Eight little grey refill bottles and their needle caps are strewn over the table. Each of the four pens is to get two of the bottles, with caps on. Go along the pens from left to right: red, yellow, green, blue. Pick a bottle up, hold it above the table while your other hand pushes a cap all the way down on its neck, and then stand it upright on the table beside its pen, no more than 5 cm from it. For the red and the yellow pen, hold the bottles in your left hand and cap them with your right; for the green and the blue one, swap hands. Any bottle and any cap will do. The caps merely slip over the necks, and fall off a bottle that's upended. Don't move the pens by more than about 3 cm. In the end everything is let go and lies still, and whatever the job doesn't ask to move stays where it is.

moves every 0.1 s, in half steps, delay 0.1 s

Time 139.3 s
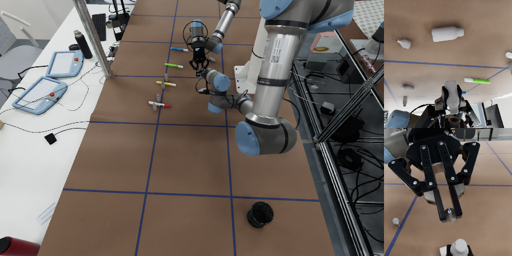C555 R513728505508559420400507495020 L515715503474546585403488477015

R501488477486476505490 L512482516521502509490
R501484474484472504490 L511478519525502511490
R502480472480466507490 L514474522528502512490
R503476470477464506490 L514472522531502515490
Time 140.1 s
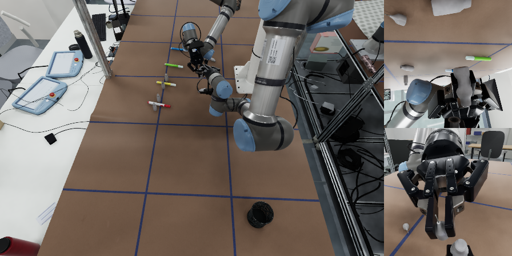C555 R514725499525549416404501472020 L517709506472527592404484476015

L502498503
hold
hold
hold
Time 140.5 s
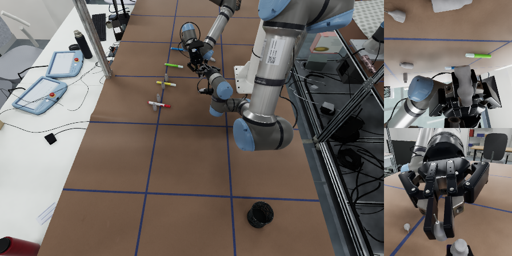C555 R514724499526548416404500471020 L517709507472525593404483476015

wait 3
L497508500495504511490
L494514499491506521490
L493518500487510534490
L490520500486512539490
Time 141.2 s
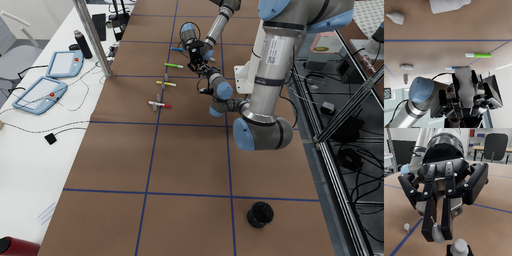C555 R514724499526548416404500470020 L517710507472525593405479477015

L492516499489510533490
L489514498489510533490
L486510495491510531490
L489508495491508526490
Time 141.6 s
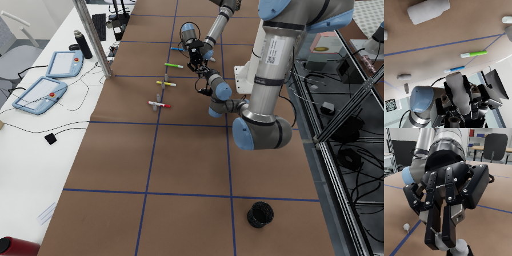C555 R514724499526548416404500471020 L517712507473526593408465483015

L486504495496504518490
L486504495498502511490
L489502495499502506490
L488502494
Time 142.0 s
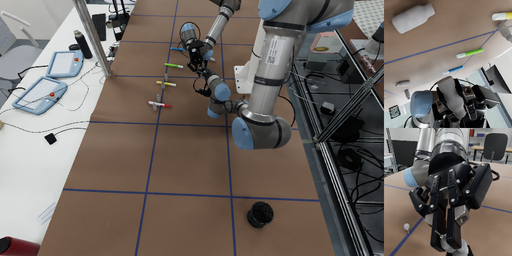C555 R514724499526548416404500471020 L515713507473526593411456486015

L488500494
L489500495
L489500495
L489502495
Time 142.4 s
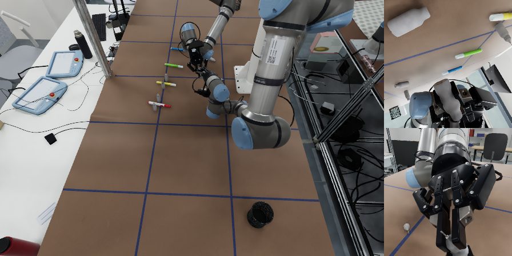C555 R514724499526548416404500471020 L514713506473526593411456487015

L490500497
L490502497
L492502496
L493502497
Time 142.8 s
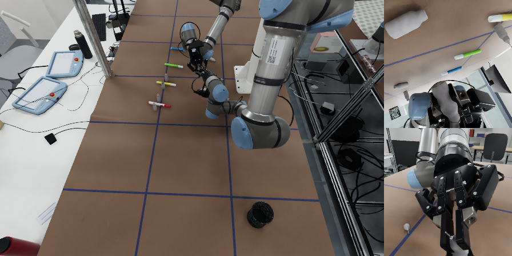C555 R514724499526548416404500471020 L513713506473526593411456487015

L493502497500498497490
L495502496503496493490
L492504496506492481490
L492504496509490469490
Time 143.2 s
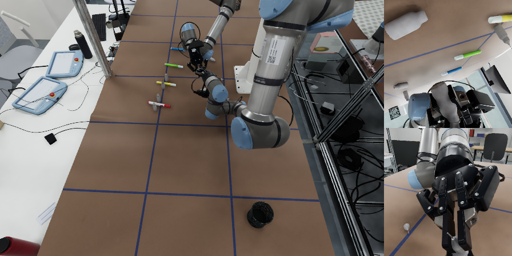C555 R514724499526548416404500471020 L513714506473526593411457486015

L492504496509490469490
L492504496512488459490
L492504496513486453490
L494504495515484449490
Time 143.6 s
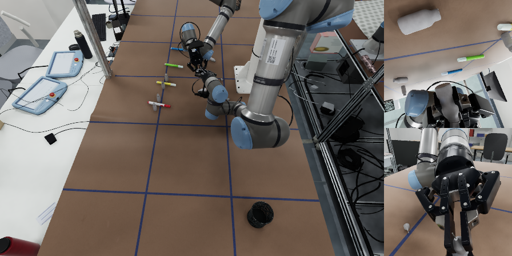C555 R514724499526548416404500471020 L512714505473525593407470481015

L495504496516484447490
L498504497513486456490
L499504498510488466490
L502504499506492478490
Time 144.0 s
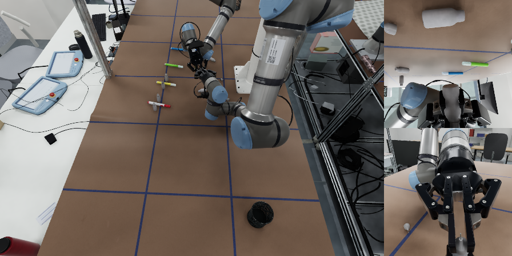C555 R514724499526548416404500471020 L512715505472525593404491474015

L502502499503496488490
L502502499503498493490
hold
hold
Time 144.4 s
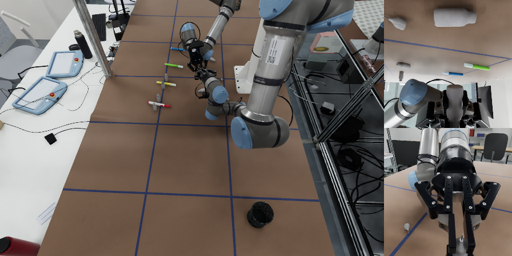C555 R514724499526548416404500471020 L512715505472525593404498471015

hold
hold
L499502498
L500504500
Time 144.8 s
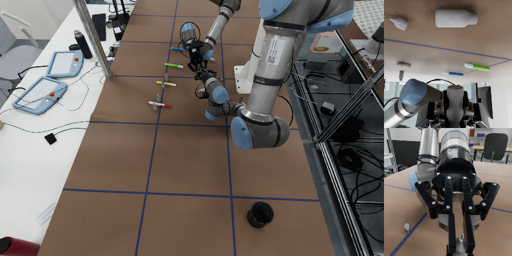C555 R514724499526548416404500471020 L512715505472525593404499471015

L502504499
L502506499
L500504500
L500504500
L500504500500500500525
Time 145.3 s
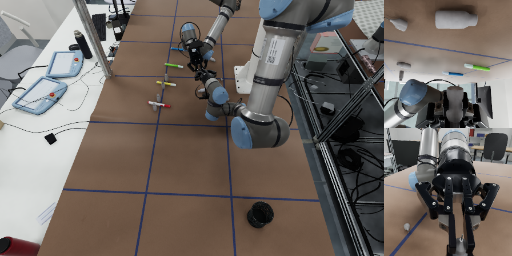C555 R514724499526548416404500471020 L512715505472525593404499471015

L500502500498500501525
L500502500497500500525
L500500500497500500525
L502490496500500500517
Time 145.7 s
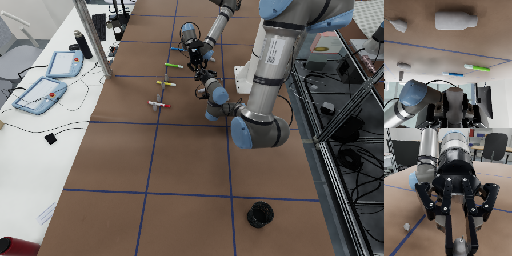C555 R514724499526548416404500471020 L512716505472525593404499471030

L503480490
L503472488
L504468485
L502462486
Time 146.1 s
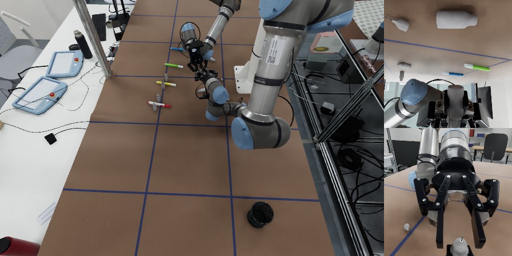C555 R514724499526548416404500471020 L513714504472525593404499471040

L501460487
L501468492
L501478494
L499486496
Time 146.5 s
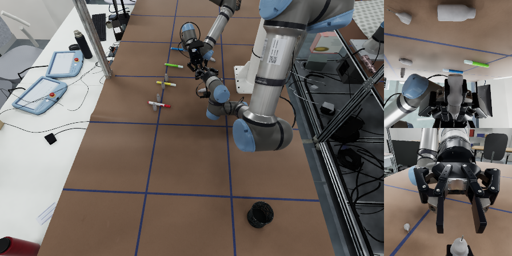C555 R514724499526548416404500471020 L513711502472525593404499471040

L499492498
L497494500
L497496500
L497496500
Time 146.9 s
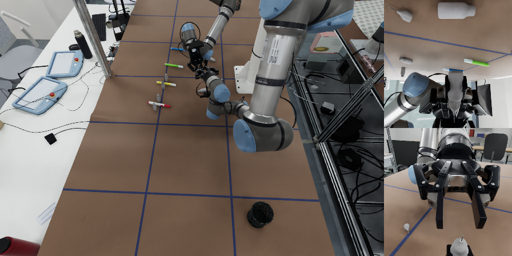C555 R514724499526548416404500471020 L513709502472525593404499471040

hold
R493504500502506499490
R470514507506518495490
R438532517515538489490
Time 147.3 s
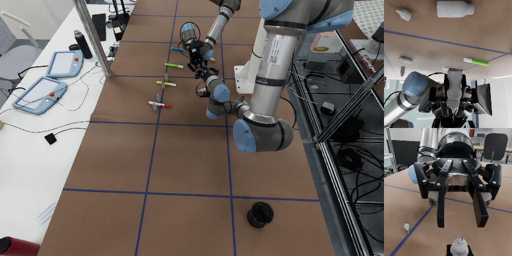C555 R514724499525548416404500471020 L513709502472525593404499471040

R402552538522562486490
R365570565530584483490
R335582596533602484490
R317588632536616484490
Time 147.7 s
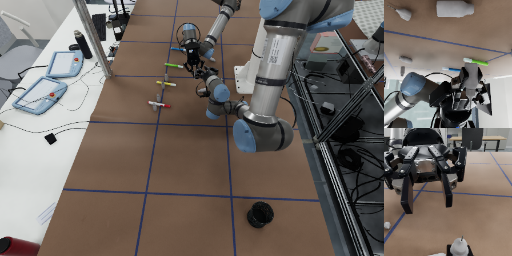C555 R503729502509554417400507494020 L513709502472525593404499471040

R310586664535622490490
R354564640525596494490
R361554656524594500490
R374540667521590505490
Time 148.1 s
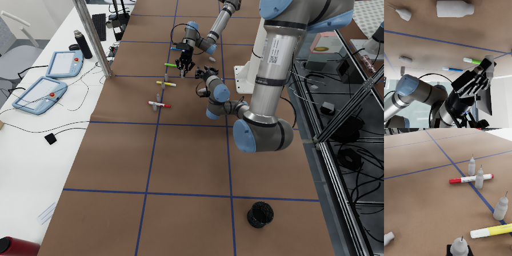C555 R482739518475566429409509540020 L513709502472525593404499471040

R381532674519588506490
R398522667516578508490
R424512634513560508490
R451506592507540507490
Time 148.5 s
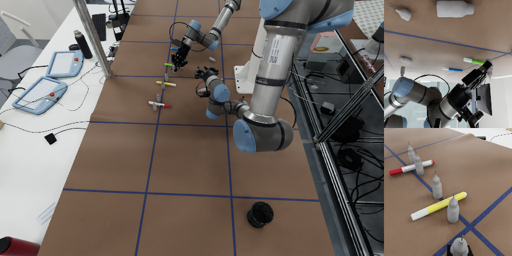C555 R468744538452570448429503570020 L513709502472525593404499471040

R471502555505524504490
R485500531502512503490
R493500515501506502490
R497500510
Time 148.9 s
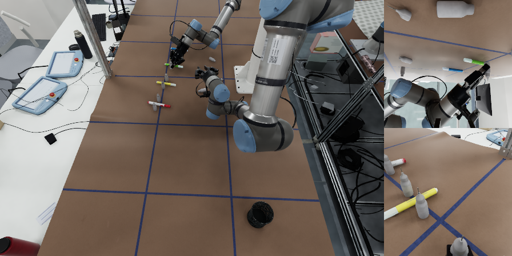C555 R463744546444570456438500579020 L513709502472525593404499471040

R499502506
hold
hold
hold
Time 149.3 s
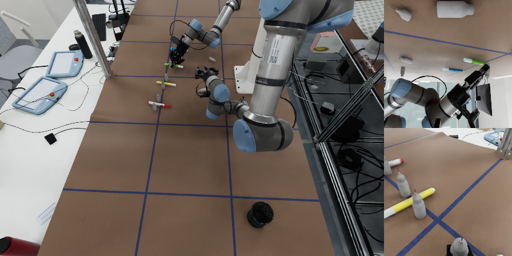C555 R462744547443570457439500579020 L513709502472525593404499471040

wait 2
R502506499 L506506495495500496500
R502514499 L514510492490498493500
R502520499 L521516488483498487500
R502522496 L527520486481496484500
R502520496 L530522483478496484500
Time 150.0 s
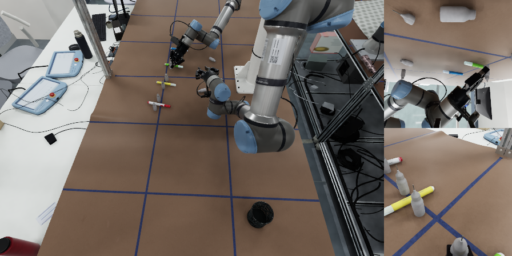C555 R463745547443570457439500579020 L514710501472529591404500470040

R500518497 L532522482478496484500
R500516497 L532522482478494484500
R500512497 L532522482478494484500
R500508497 L530522481478494484500
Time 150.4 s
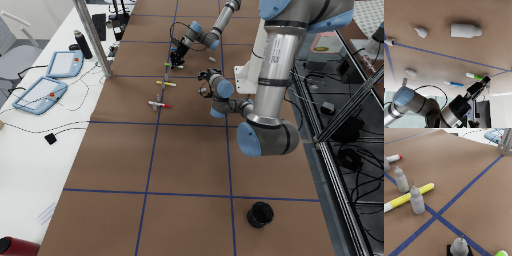C555 R463748547443570457439499579020 L518713499472539588405504468040

R500506497 L530522481479494485500
R500502497 L530522481479494485500
L530522481479494485500
R500500497500500500514 L530522481478494484500
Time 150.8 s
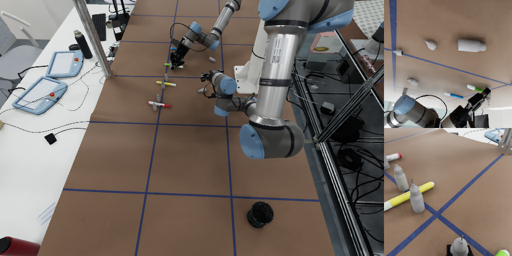C555 R463748547443570457439500579020 L521716497473548583406507466040

R500500497500500500514 L530522481477494485500
R502500499500500500514 L530522481477492485500
R500500500500500500514 L530522481477492485500
R500494500500500500514 L530522481478492486500
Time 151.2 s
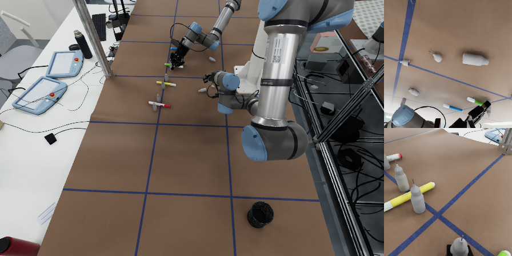C555 R463748547443570457439500579027 L525718495474557578408510462040

R498488501 L530522481479492485500
R498482501 L530522481479492485500
R500476503 L530522481479492485500
R498474504 L530522481478492486500
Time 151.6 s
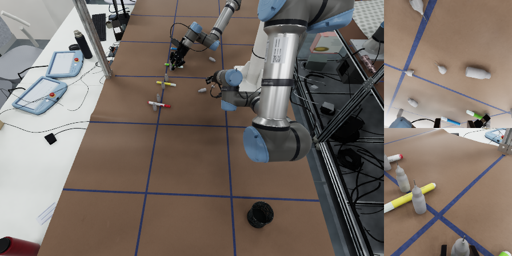C555 R463748546443570457439500579034 L529721493476566571410512458040

R498470504 L530522481478492486500
R498470504 L530520481478492486500
R498470504 L530520481478490486500
R498470504500500500513 L530520481478490486500
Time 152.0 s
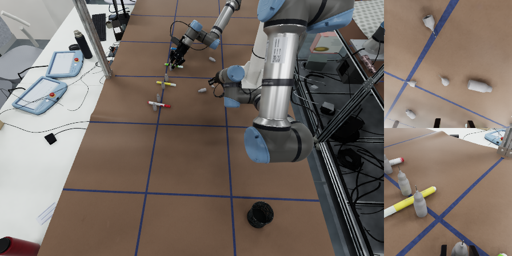C555 R463744546443570457439500579034 L532724491477573564412513454040

R497470502500500500513 L530522481478490486500
R497470502500500500513 L530522481478490486500
R497470502500500500513 L530522481476490488500
R498470504500500500507 L530520481476490488500
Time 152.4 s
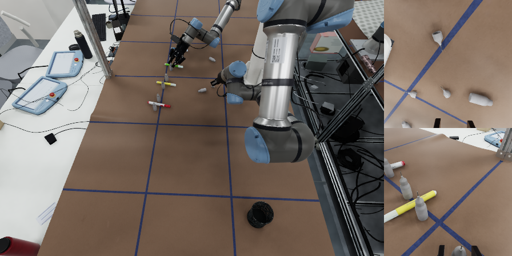C555 R463741546443570457439500579044 L536726488479580556415514449040

R498470504 L532520479476490488500
R501470502505502489500 L530520481477490489500
R505470496508502480500 L530520481479490488500
R510470493512504469500 L532520482479490488500
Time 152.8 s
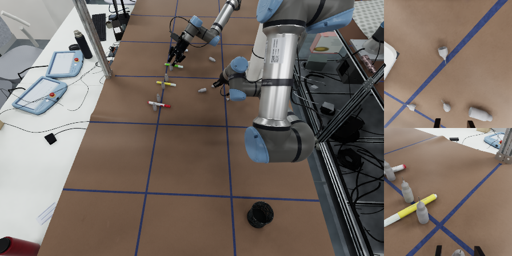C555 R463738546444571457439500579047 L539729486481586547418513444040

R512468489513506463500 L532520482479490488500
R514466485515506459500 L532520482477490489500
R514466485515506459500 L532520482477490489500
R515466487517506458500 L532518482477488489500
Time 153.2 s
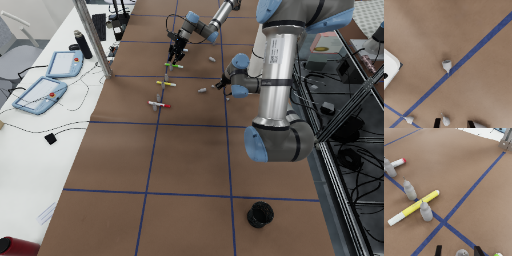C555 R465735545454581462441504581047 L543732484484591538421511440040

R515466487515506459500 L530518483477488489500
R512472489512506469500 L523514488483492493500
R510472490512506472500 L521512488484492492500
R510474490512506472500 L521512488485492493500
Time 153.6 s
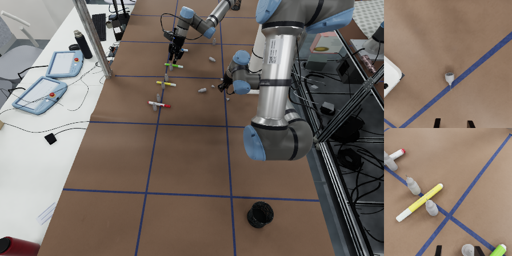C555 R467732543468589469444508582047 L546734481486595529424509436040

R509476491511506475500 L519510489485494493500
R509476491511506475500 L520510490486494495500
R509478491510504476500 L519510492486494495500
R507478493511504477500 L519510492488494494500
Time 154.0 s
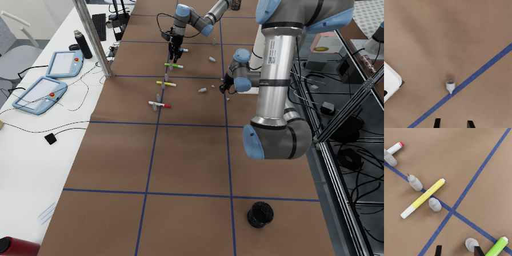C555 R468729542477594474447510584047 L549736480488597523426506433040

R505480494510504480500 L516508491489494495500
R505484496509504481500 L514508492489494495500
R505484496508504484500 L514506492490494497500
R505486496507504485500 L513506493490496497500
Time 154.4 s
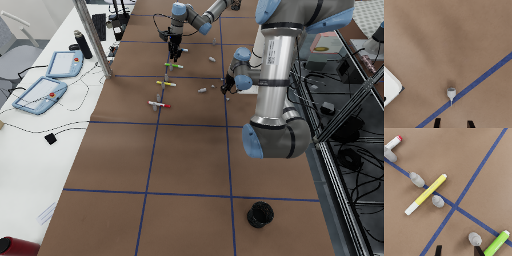C555 R469727541485597479449511586047 L551737479489598518428505431040

R503486498507504485500 L511506495492496496500
R502488496506502488500 L509504496493496497500
R500488497506502488500 L509504496493496497500
R500490497506502491500 L508504497495496496500
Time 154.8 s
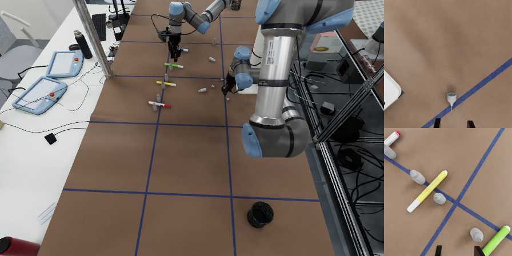C555 R470726540491598482451512587047 L552738478490598514429503430040

R502490499504502492500 L508502497496498498500
R500492500504502492500 L508502497496498498500
R500492500504502492500 L508502497496498498500
R500492500504502492500 L509502499
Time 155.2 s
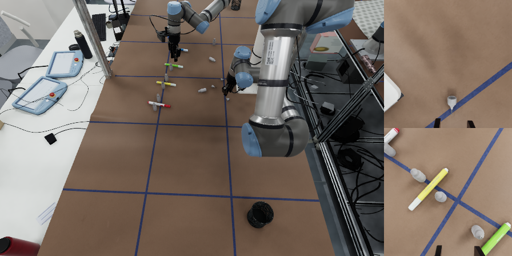C555 R471725540494598484452512587047 L553738477491599512430502429040

R500492500504502492500 L509502499496498498500
R502492499504502492500 L508504497496498498500
R500490497504502492500 L508504497493498497500
R500490497504502492500 L508504497493496497500
